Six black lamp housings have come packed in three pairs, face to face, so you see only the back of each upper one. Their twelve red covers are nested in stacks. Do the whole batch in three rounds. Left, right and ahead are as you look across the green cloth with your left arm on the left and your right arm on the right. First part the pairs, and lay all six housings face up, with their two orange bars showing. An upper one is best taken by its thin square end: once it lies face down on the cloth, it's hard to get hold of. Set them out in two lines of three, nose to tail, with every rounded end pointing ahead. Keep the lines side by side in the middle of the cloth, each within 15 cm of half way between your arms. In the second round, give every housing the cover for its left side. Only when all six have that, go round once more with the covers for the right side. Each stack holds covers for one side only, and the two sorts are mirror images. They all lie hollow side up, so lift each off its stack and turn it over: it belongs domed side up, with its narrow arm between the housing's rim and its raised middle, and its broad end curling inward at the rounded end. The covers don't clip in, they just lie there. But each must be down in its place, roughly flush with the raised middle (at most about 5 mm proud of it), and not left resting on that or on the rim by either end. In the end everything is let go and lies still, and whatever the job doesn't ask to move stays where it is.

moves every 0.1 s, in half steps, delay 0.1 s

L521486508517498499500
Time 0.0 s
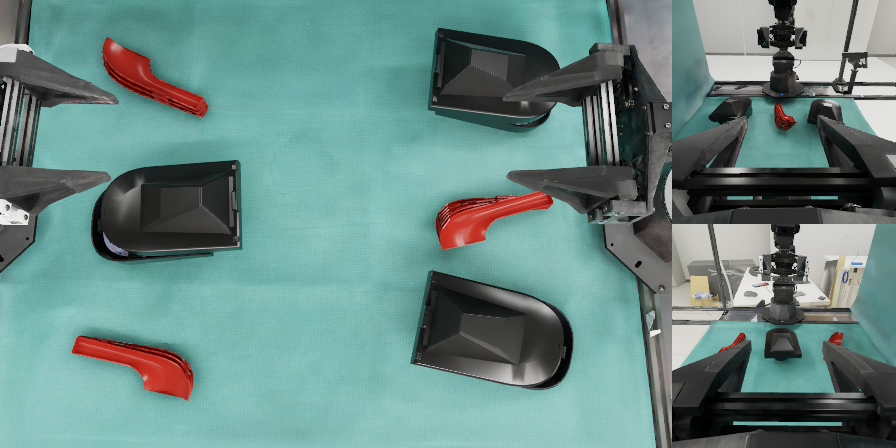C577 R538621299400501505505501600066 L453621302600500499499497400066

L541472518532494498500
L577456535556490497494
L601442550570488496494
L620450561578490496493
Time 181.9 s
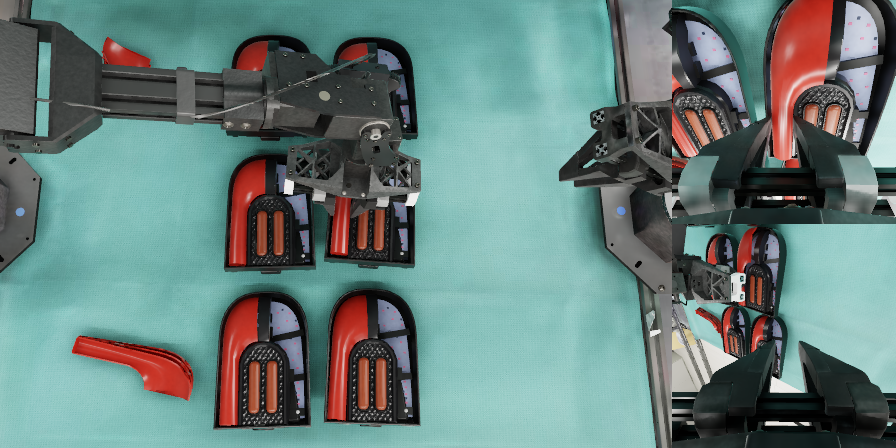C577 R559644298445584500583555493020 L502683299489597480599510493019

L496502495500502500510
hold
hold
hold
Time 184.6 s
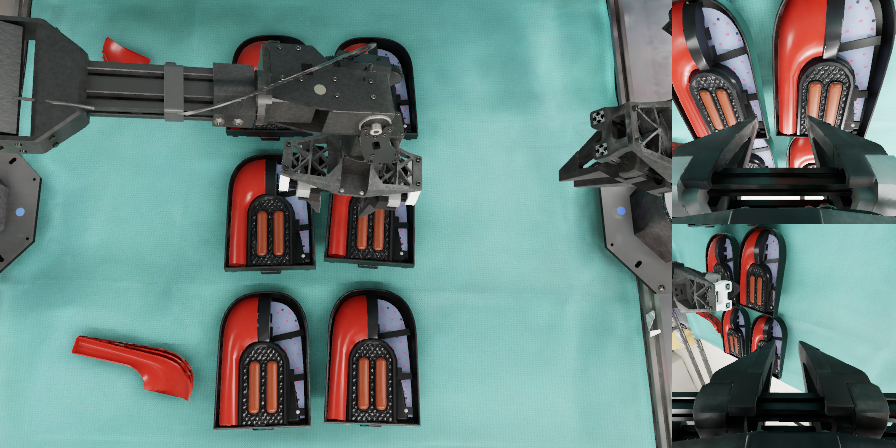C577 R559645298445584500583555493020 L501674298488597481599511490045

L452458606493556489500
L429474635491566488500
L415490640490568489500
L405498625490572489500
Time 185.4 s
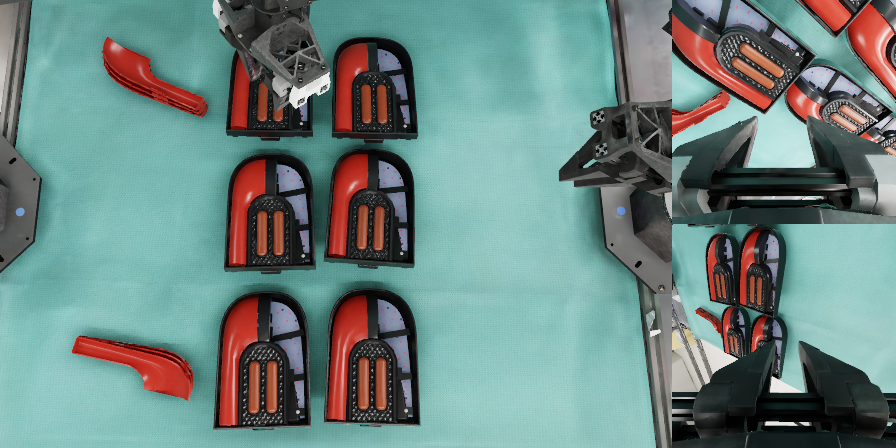C577 R559645298445584500583555493020 L479664334489597480556489418045

L380510574488572488500
L379514560487572490500
L377516552486572489500
L376520539486572489500
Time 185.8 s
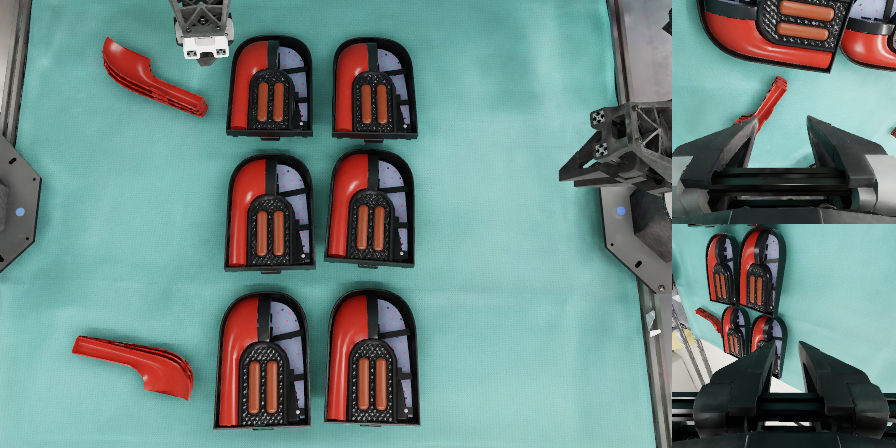C577 R559645298445584500583555493020 L460663347489597480510481402045

L373524532485572486500
L391552521487560490505
L411578511488548493505
L446582500489526498500
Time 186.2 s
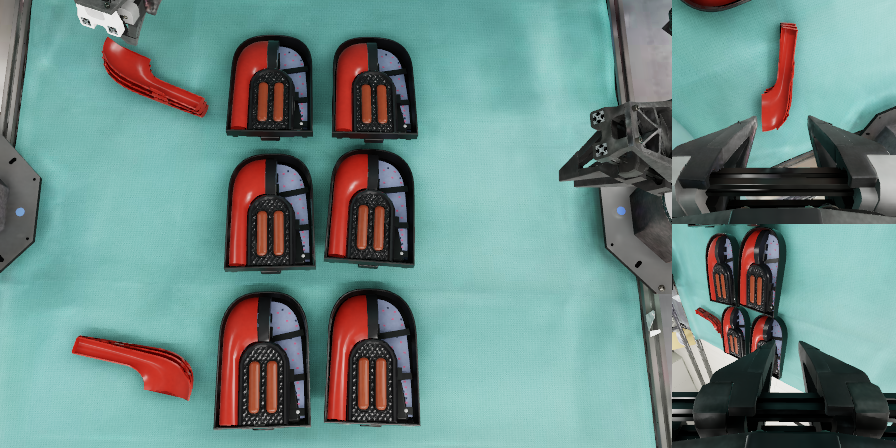C577 R559645298445584500583555493020 L442666354490597480466478409048

L473572495491510499500
L485552493491502504500
L489540491490500505500
L487532490491500506500
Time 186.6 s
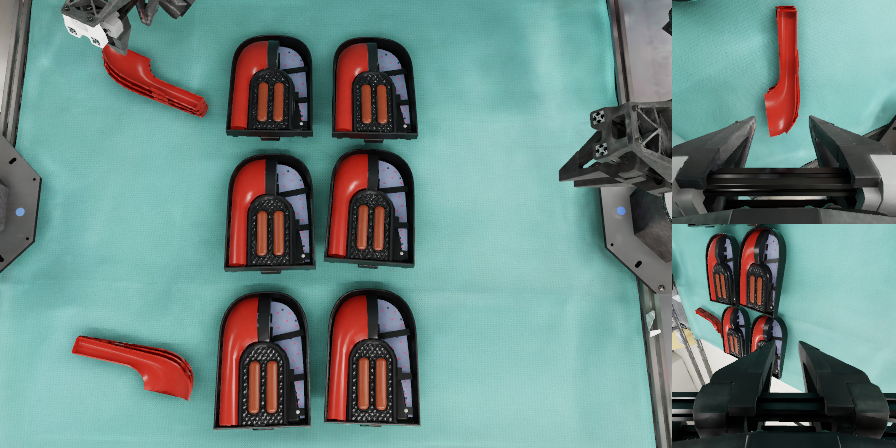C577 R559645298445584500583555493020 L439673355491598481458479412050

L487530490491500506500
L487528490491500506500
L488528488490500505500
L491520492492500505500
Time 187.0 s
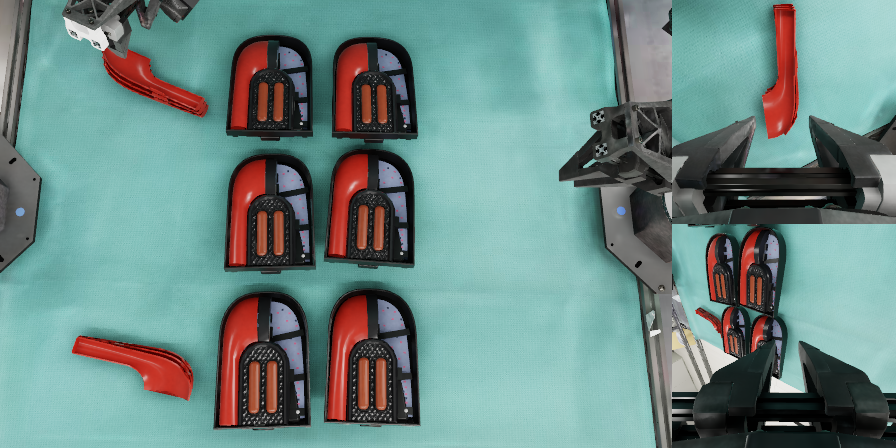C577 R559645298445584500583555493020 L438675354490597479458477412050

L495512497
L497506498
hold
hold
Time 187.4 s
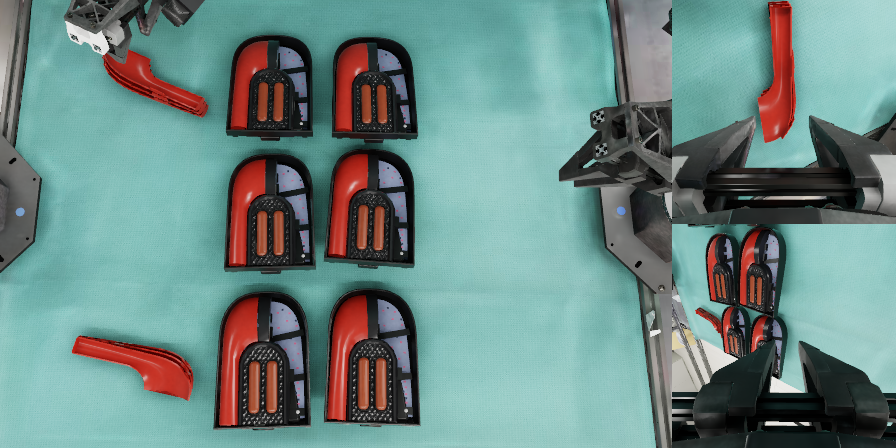C577 R559645298445584500583555493020 L437677353488597477459474413050

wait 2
L494514494501500498491
L490530489501500498491
L483552482500498500479
L480562479500498500484
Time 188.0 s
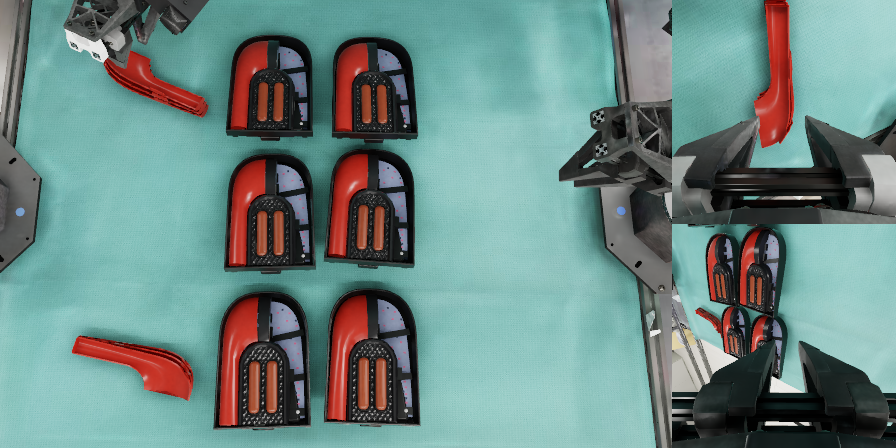C577 R559645298445584500583555493020 L436682351489597477459475413036

L484546483500498500491
L491538488
L495536490
L495530492
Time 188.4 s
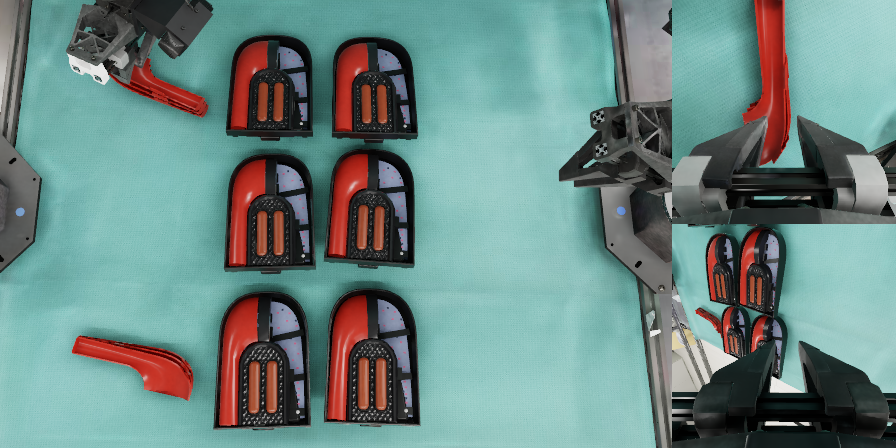C577 R559645298445584500583555493020 L434689349489597477460475412027

L497520493
L499508497
L499504497
L499502497
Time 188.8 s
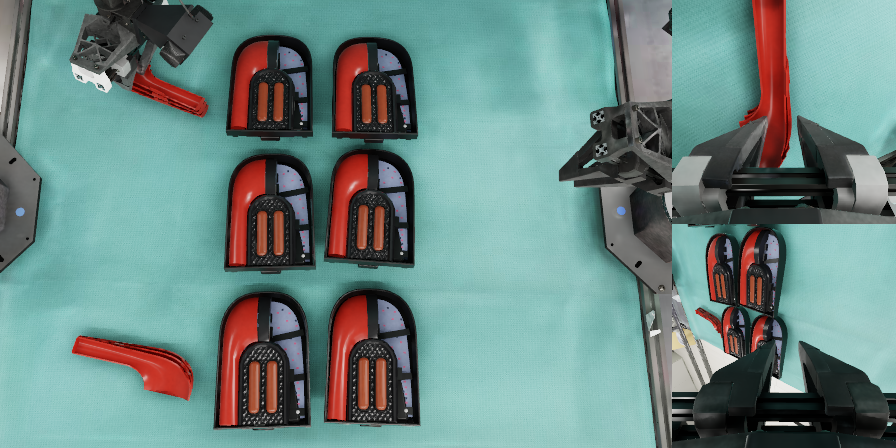C577 R559645298445584500583555493020 L433692349489597477460475412027

hold
L499502497500502500473
L499502497500502500473
L501500498500502500486
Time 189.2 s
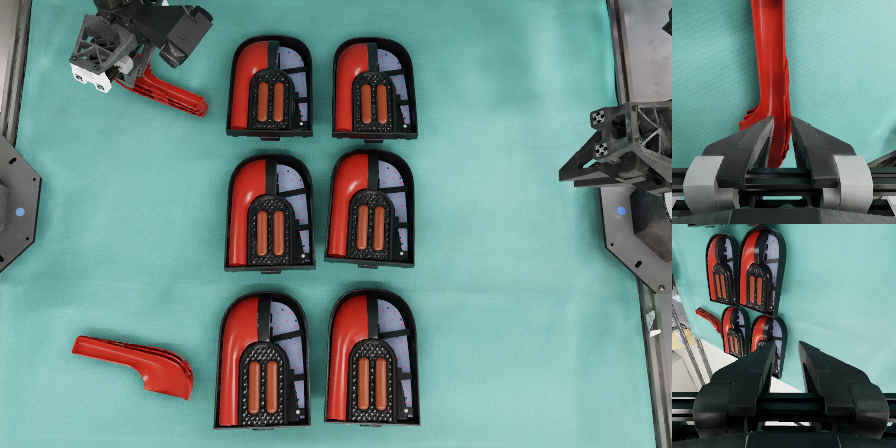C577 R559645298445584500583555493020 L433692349489597477460475412011

L501500498500500500494
L501500498500500500494
L501500498500500500494
L501484498
L501468498
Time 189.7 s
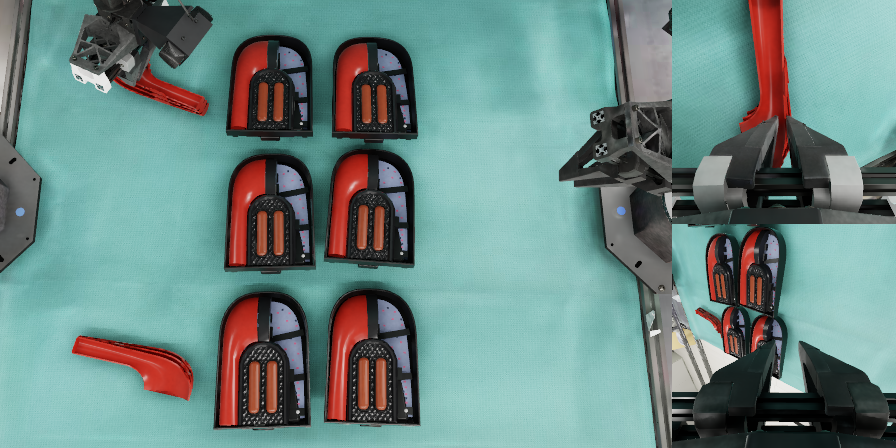C577 R559645298445584500583555493020 L433692349489597477460475412006

L500454500
L502446504
L508458510
L510472511
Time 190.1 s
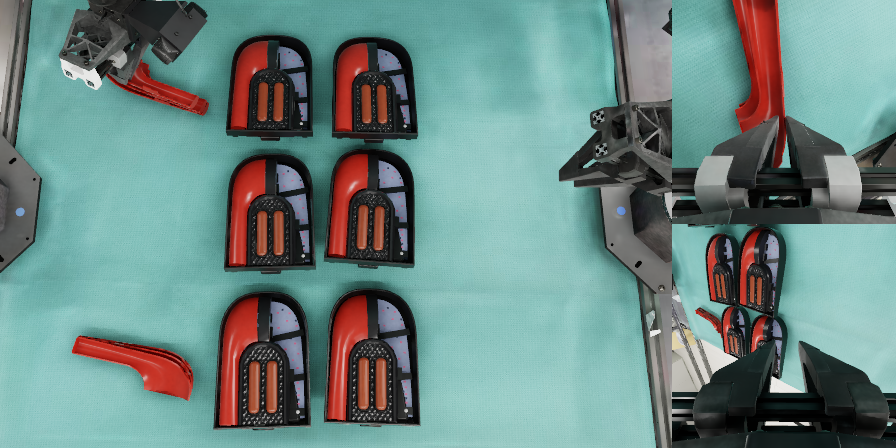C577 R559645298445584500583555493020 L432687347488596475459472413005

L510482511
L510486511
L510486511
L510486511
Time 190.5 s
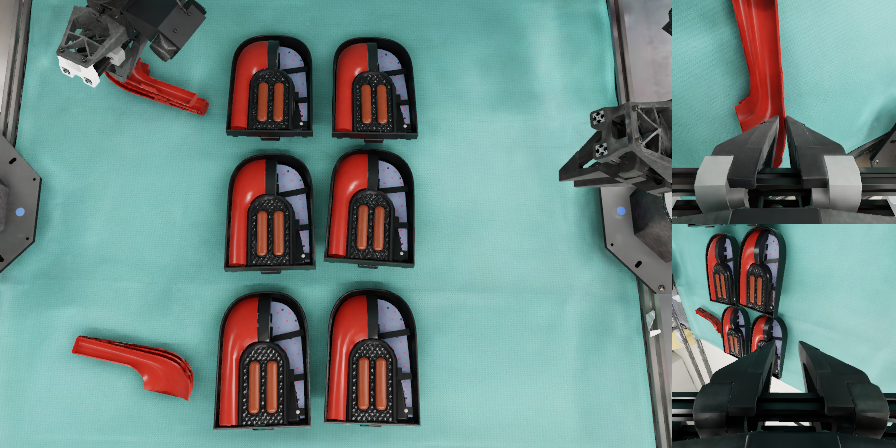C577 R559645298445584500583555493020 L432686347488596475459472413005

L506488509
L504494505
L503498502
hold
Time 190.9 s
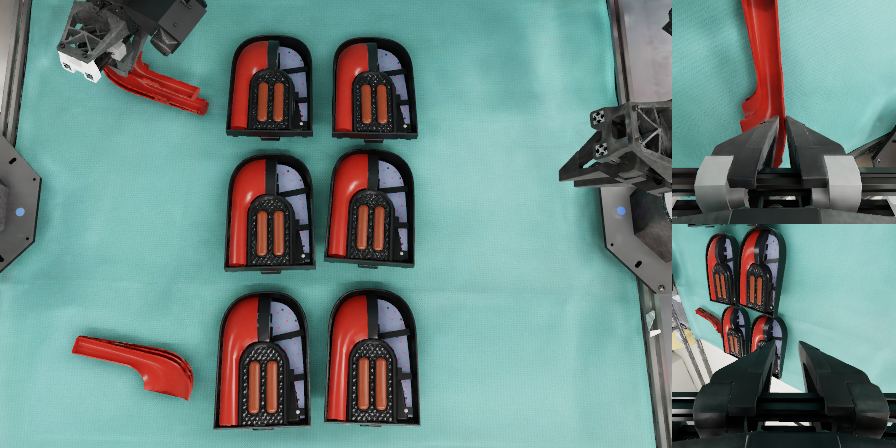C577 R559645298445584500583555493020 L433684348489597477459474412005

hold
R467498501501500510500 L519484495506506490496
R433496502501500522500 L535470489514514481496
R391494502501500536506 L565446474526524465496
R368494501502500543506 L582430458534532453496
